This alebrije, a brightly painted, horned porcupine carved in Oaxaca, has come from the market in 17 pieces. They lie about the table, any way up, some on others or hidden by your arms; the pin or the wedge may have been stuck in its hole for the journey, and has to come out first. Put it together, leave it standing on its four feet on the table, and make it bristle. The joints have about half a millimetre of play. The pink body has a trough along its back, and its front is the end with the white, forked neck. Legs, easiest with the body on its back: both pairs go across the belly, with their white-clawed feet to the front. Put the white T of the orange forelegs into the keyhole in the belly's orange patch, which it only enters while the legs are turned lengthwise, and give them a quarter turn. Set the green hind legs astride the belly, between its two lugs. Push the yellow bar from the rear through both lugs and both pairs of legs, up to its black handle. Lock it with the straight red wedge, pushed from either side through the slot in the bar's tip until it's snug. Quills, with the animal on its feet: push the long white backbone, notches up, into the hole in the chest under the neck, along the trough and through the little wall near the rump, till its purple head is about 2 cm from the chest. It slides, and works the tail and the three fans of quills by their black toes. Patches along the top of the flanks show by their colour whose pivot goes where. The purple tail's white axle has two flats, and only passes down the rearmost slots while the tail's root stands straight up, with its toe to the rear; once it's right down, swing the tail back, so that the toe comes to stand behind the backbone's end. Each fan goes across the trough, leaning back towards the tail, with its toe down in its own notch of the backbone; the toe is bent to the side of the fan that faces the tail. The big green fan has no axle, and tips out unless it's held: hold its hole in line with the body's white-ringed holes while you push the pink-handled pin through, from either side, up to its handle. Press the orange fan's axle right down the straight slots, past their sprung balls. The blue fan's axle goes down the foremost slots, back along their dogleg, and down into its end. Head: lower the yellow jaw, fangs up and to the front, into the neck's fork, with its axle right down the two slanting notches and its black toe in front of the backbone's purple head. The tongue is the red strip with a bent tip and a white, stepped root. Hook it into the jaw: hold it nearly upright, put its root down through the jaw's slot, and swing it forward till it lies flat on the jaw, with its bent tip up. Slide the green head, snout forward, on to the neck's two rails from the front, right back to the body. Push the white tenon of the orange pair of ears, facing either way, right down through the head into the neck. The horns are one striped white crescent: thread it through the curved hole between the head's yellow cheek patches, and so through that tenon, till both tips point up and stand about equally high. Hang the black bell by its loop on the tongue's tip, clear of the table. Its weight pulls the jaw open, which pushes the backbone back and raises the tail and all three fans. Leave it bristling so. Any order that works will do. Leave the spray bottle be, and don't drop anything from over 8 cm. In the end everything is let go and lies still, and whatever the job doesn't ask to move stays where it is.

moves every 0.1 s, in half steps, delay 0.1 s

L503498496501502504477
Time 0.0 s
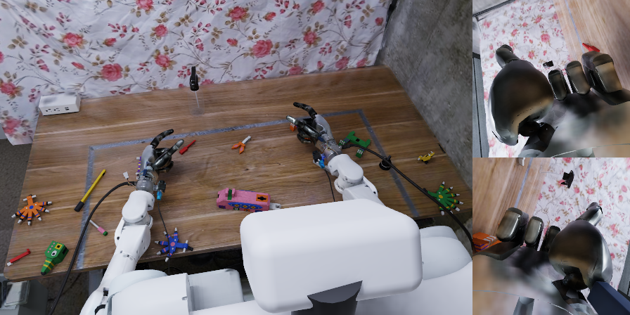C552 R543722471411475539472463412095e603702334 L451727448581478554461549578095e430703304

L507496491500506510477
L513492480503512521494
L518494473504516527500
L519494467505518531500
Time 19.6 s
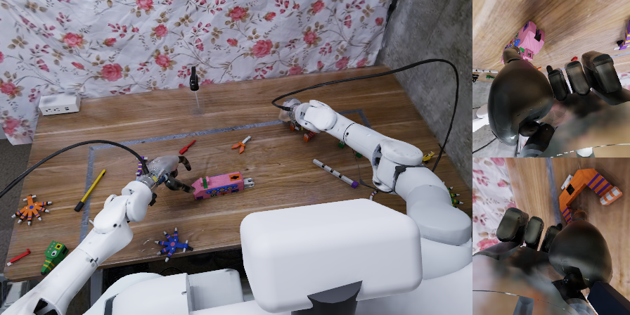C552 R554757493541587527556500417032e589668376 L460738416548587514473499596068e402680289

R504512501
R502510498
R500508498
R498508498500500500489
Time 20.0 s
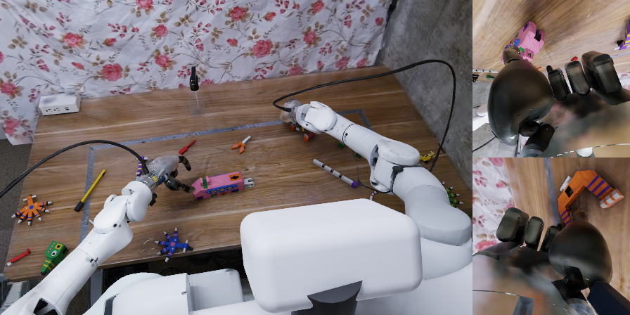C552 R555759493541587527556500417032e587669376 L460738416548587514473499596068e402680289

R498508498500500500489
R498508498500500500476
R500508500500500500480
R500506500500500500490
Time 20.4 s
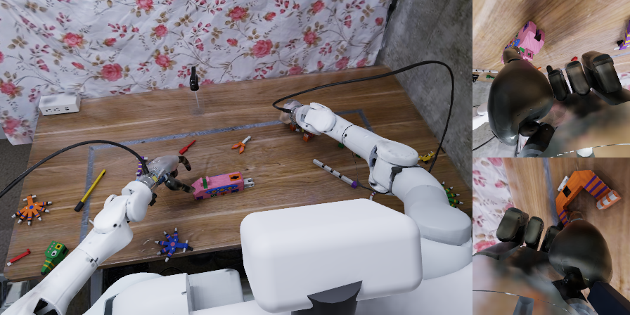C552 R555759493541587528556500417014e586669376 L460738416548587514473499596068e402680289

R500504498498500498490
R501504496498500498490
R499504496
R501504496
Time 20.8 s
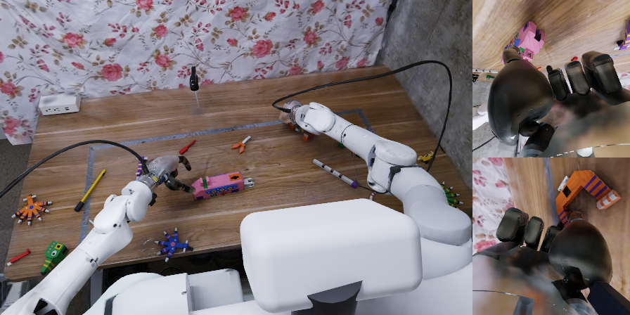C552 R555759494541587528556500417014e586669376 L460738416548587514473499596068e402680289

R501506496
R501506496
R501504496
R501504496
R501506496
R501506496
R501504496
R501504496
R501506496
R503506496
R503504496
R503504496
R502506498
R502506498
R503504496
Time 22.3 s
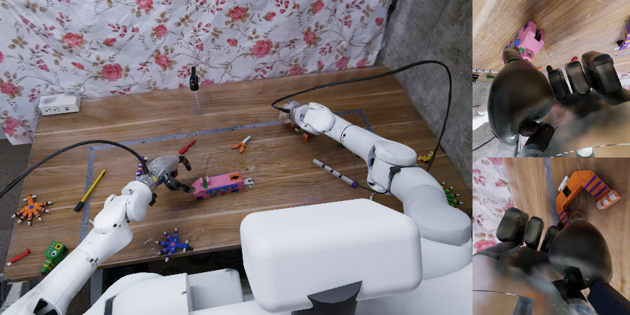C552 R554759494541587528556500417014e586669376 L460738416548587514473499596068e402680289

R503504496
R503506496
R503504496
R503504496
R503506496
R503504496
R503504496
R503498496 L506486501504502503460
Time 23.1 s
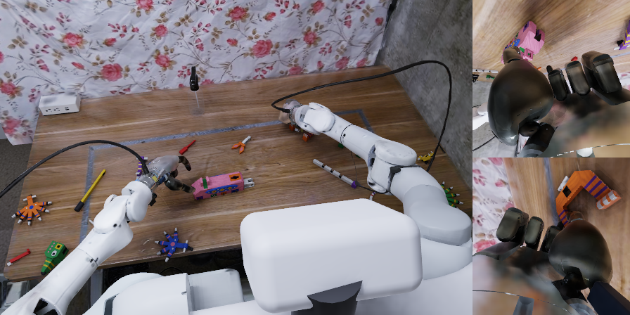C552 R554759493541587528556500417014e586669376 L460738416548587514473499596068e402680289

R501490496 L514472502505504505460
R490470488495500505490 L528444504508510513485
R478450482490500511490 L539424508513514522500
R460434472483500516490 L551408512518518525500
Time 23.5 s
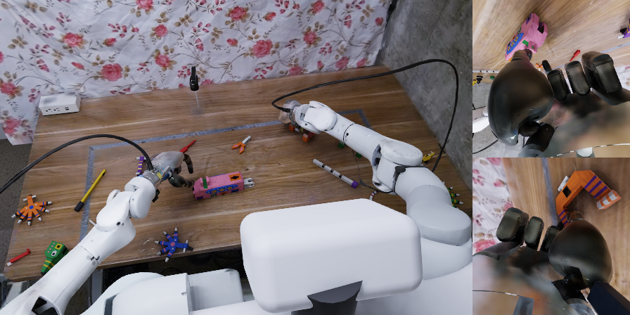C552 R553757491540588525556498417014e589668376 L464731416543589515478494597027e401678291

R445430461477500521490 L557408509518518525500
R434432453474500524490 L559412509518518525500
R436432454474500524490 L561416511518520525500
R436434454474500522490 L561422511518520525500
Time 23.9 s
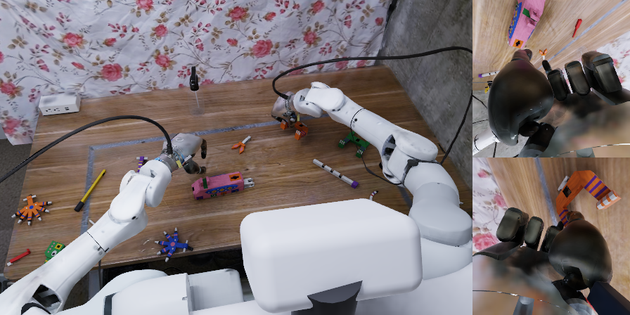C552 R543745481527596508556491418014e594663377 L475715417527594521493480598027e401676297

R438434454474500522490 L561422513520520525500
R435434451472500524490 L565426512520520525500
R433434451472500524490 L565432512518520525500
R442440459477500521490 L561444510517518521500
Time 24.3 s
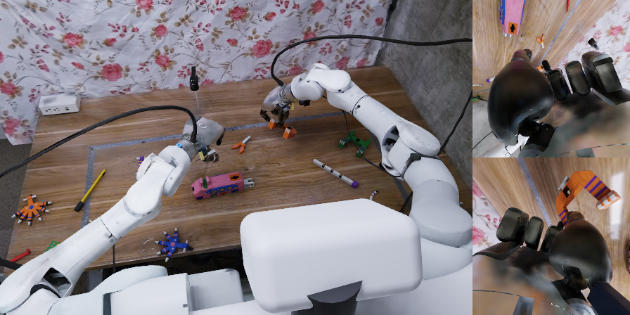C552 R530734470511599488558483420014e593659379 L486703419512595530511469594027e402676306

R451448464479500519490 L553450508515516519500
R459458467481500517490 L543462507512514516500
R458458469483502516490 L543466507514514516500
R455456465481500517490 L543468507513514518500
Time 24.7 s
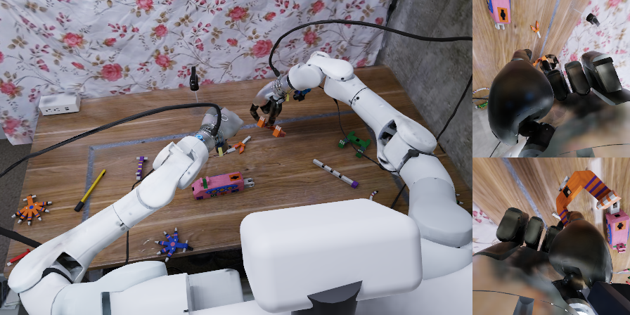C552 R521725462499596472560479423014e591657380 L495695420502592538526463589027e406677315

R455458467481500515490 L544474505511514518500
R459460467481500515490 L543474509514514516500
R455456465481500517490 L543478509513514518500
R459460467481500515490 L540482506509512518500
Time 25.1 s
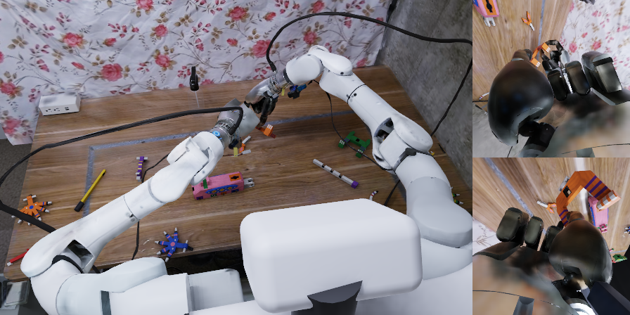C552 R512717455488591459563475426014e588656381 L503690421495589546539459583027e409677323

R462466472484500514490 L536484506510510514500
R469472477486502512490 L531488507510510512500
R475474480490502511490 L526498502506508511500
R480480483491500507490 L520498503505506509500
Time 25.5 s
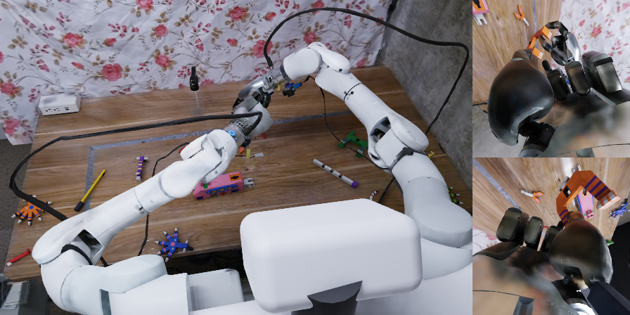C552 R505710449480584450564473429014e586656381 L509688422489585552549459577027e412676328

R484484485493500507490 L516496502503506507500
R487488492495500505490 L512498504503504505500
R489488492495500503490 L510498504503502505500
R491490493495500503490 L510502502
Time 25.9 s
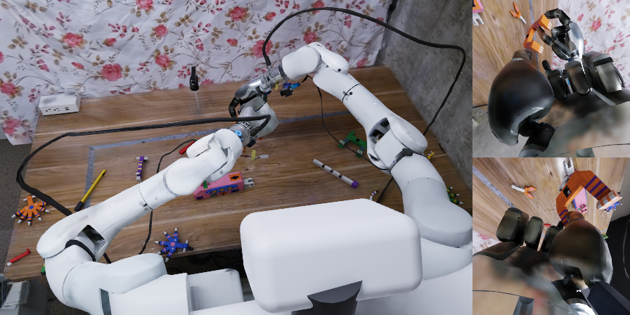C552 R502708446477581446565472430014e586657381 L512687422487583555553459574027e414676331

R489486492495500505490e504490503 L510502502503502505500
R489488492495500505490e506488503 L508502503503504505500
R495494495 L508504501
R499498496 L504502503
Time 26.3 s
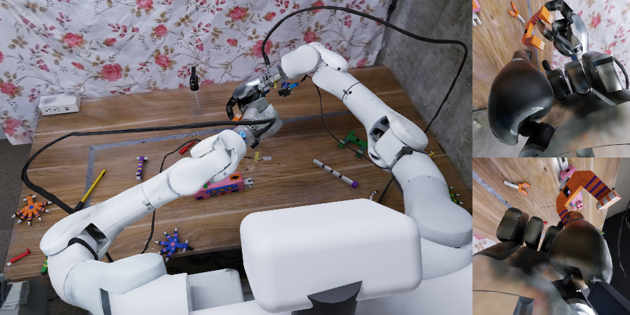C552 R500706445475579444566472431014e586656381 L513688422486581557556459572027e415676332

hold
hold
hold
hold
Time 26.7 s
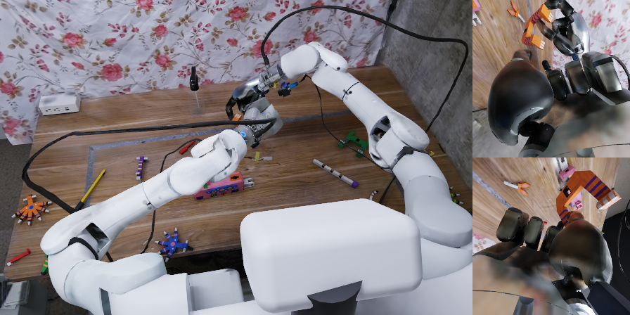C552 R500706444475579444566472431014e587655381 L514688423486581557556459572027e415676332

hold
L499510506
L498518514502500502500
L494536523
L496546528
L494546523
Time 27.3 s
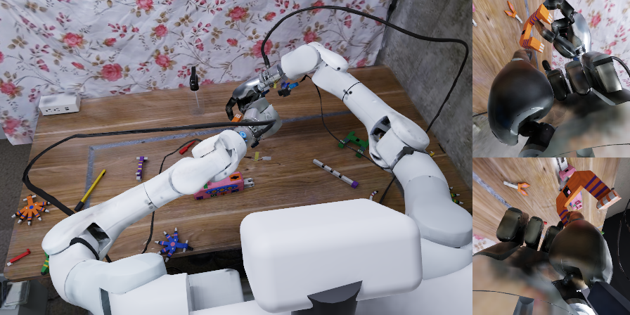C552 R500706444475579444566472431014e587656381 L513691426486580558556458571027e415677332

L495538519
L496530516
L496526512
L494524511
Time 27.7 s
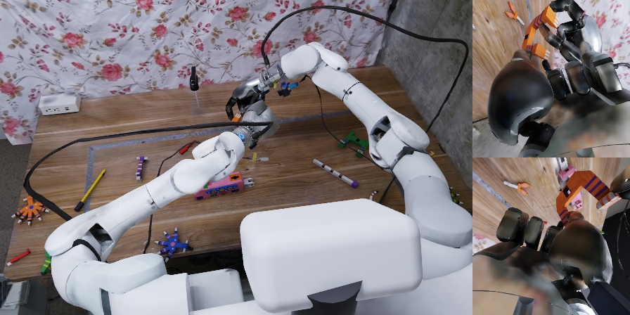C552 R500706444475579444566472431014e587656381 L513698431486580558556459571027e416678331

L497518506
L497516506
L499516506
L497518506
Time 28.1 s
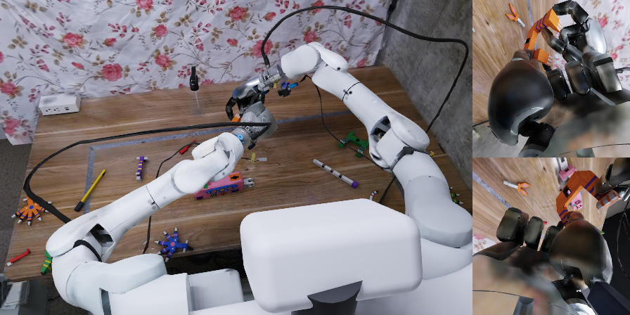C552 R500706444475579444566472431014e587656381 L512700432485580558556459572027e416679331

L500512502
L500508502
L500508502
L500506500500500500472
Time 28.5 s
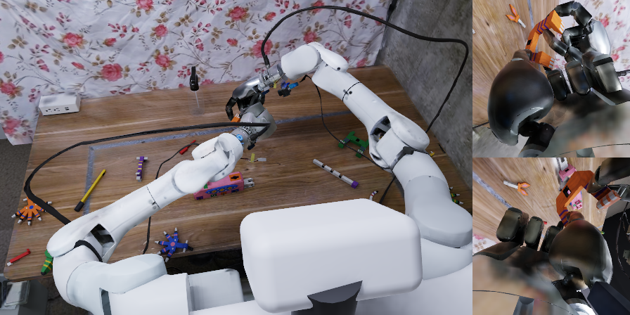C552 R500706444475579444566472431014e587656381 L512702433485581557556459572027e417679331

L500504498500500500472
L500502498500500500493
L500502498500500500493
L500502498500500500493
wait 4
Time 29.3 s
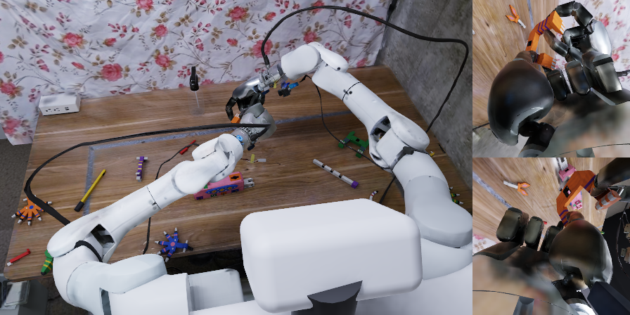C552 R500706444475579444566472431014e587656381 L512702434485580558556459572010e417680331

R500500502500500500518
R500500502500500500518
R500498502500500500512
hold
hold
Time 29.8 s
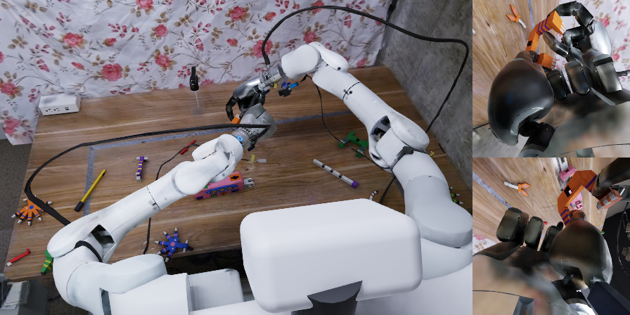C552 R500706445475579444566471431025e586655381 L512703433485580558556459572010e417680331

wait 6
R502496502 L498502500497498495493
R503490507 L498506500491498493493
R507476519500500502496 L494512499482496487493
R514464528 L490514500474494484493
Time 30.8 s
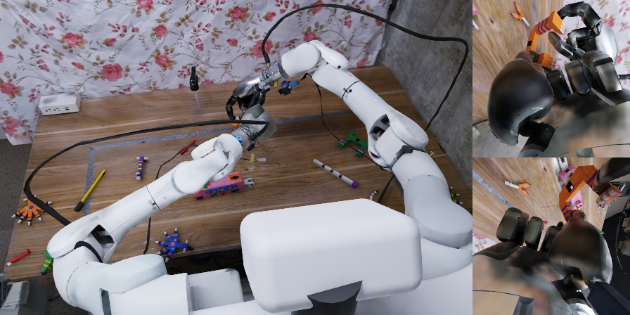C552 R500704445475579443567471431025e586654382 L512704432489584553554461574010e417680331

R534470532501508504500 L488516500470492487493
R550482532501514506500 L488518500467492493493
R564512520503520509500 L491512503472492500493
R565532510502524510500 L493506505477490507493
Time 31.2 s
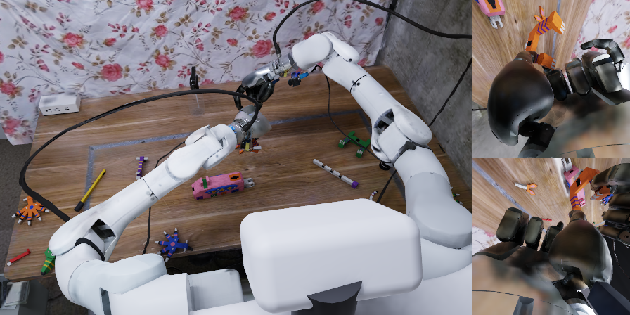C552 R507700451469578446563474427024e589653381 L510709431493595531547476585010e418679334

R555538498502518510500e587534463 L497502504481492505493
R549544496502520512500e582534456 L502502502482490509493
R553552496502526512500 L496508501479486515493
R546550493501520508500 L504504501484492512493
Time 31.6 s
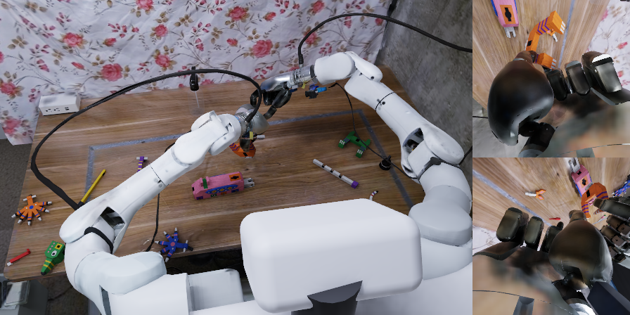C552 R518706452454576454553482417024e606660373 L508712430484598515541493591010e423677340

R542548492502522510500 L506502503488488514493
R539548494504528515500 L500510500486482522493
R534544491501520508500 L508504499492490515493
R526546488500520510500 L510502502496488516493e531472535
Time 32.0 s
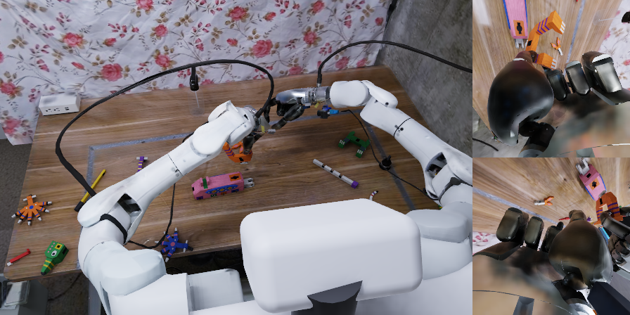C552 R526716452442573464540487409024e618667363 L507715429472596502532508594010e431674347

R521546493505528517500 L498508502496478524493e542464543
R528568486502534514500 L500508500500476528493
R519574479502532514500 L506504501502476529493
R503566478503532517500 L509508497504474527493e555354577
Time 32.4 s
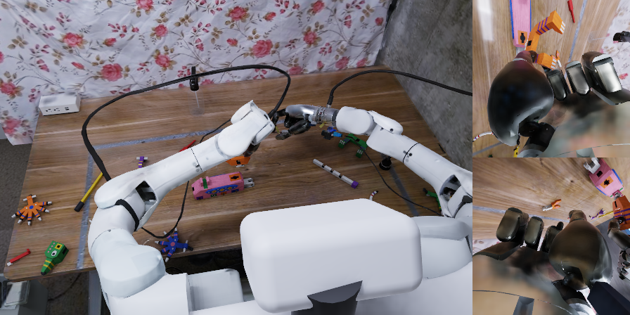C552 R530725451428567480522493403024e625672352 L506719428458590492515515598010e439668355

R499568478501532516500 L489490517513472532493
R486566474501530516500 L490474527520474529493
R479558477502526514500 L499480520518478525493
R479538481500516510500 L504484515514486516493
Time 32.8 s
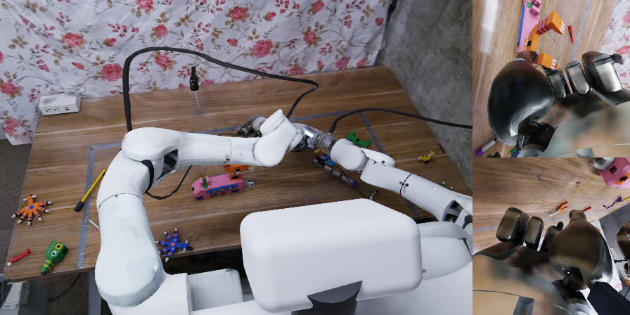C552 R529737448418558499500498400024e627679343 L505722426445582485492513599010e453646366

R484526487499512506500 L504492511516486515493
R483522491501512506500 L501508504516480517493e598470497
R487514492499506504500 L506504503510488512493
R495510493 L511500510509498505493
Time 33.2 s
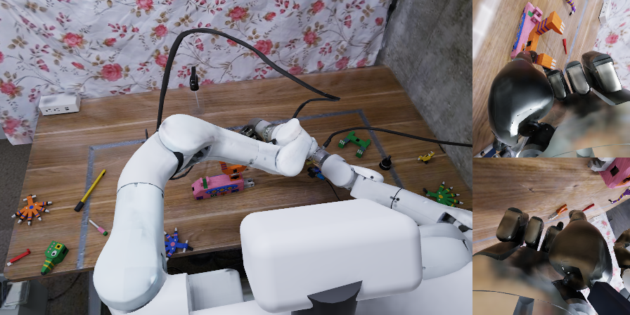C552 R525742446416553507491498400024e624684340 L504724426439577483478504597010e469639367

L505508509506498503493
L500518502e529494496
L502518498e529490494
L503504507506500503493
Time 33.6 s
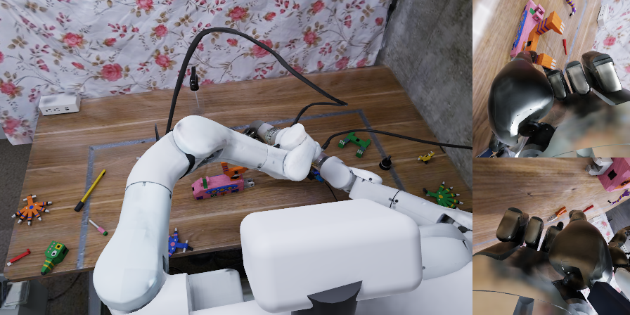C552 R525743445416553506491498400024e624685339 L505727426438577483476502597010e474639366

L505504509
L502512502
L502512500
L502506500e512494498
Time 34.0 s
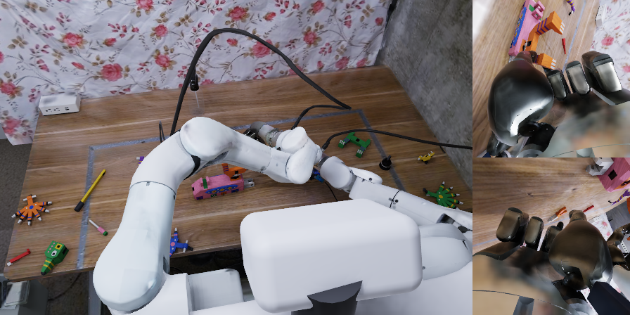C552 R525743445416553506491497400024e624685339 L505728427437576484476500597010e477639366

Le510490498
L503494507
L503494505
L502496502
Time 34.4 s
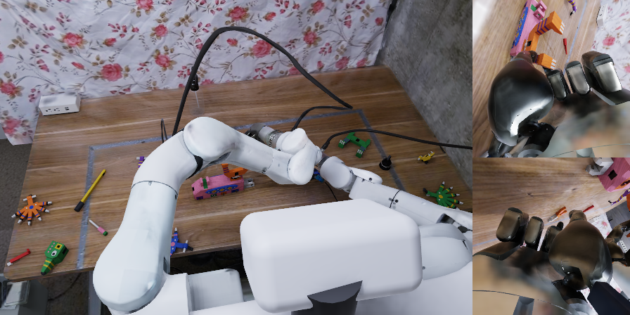C552 R525743445416553506491498400024e624685339 L505729427437576484476500597010e478638365

L499496504
L499498504
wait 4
L499498504504504503493
L497500506507506505493
L497506504505506505493
L500512500
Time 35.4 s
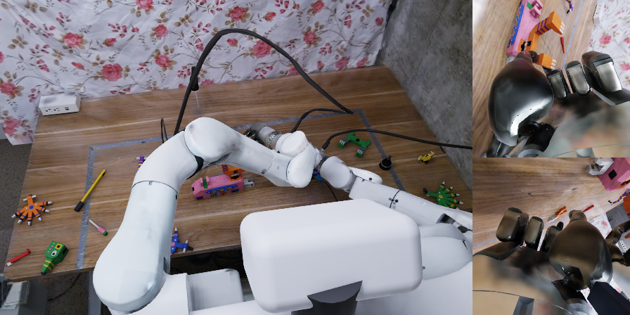C552 R525743445416553507491498400024e624685339 L505729428435575488478496597010e478638365

L502514498502502500493
L502516498
L500516498
L500510498e509500497
